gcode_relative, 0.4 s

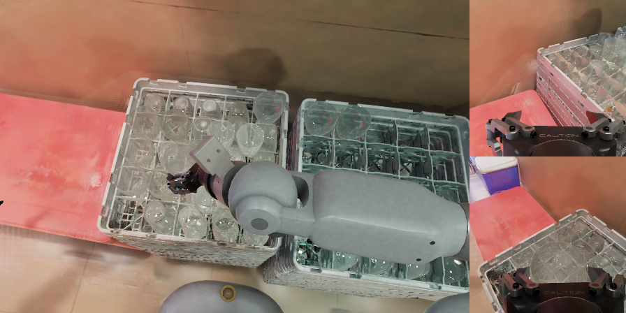R 401 112 1011, 40 55 -73, 81 -58 0, 87. L 297 553 944, 68 -43 -59, -50 -86 5, 101. Camera 168 -29 1667, 36 5 -93, 13 -99 0

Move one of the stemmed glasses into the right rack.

T1 G91 G1 X51.0 Y-104.5 Z0.3 A-0.1 B0.0 C-2.5 S73.0
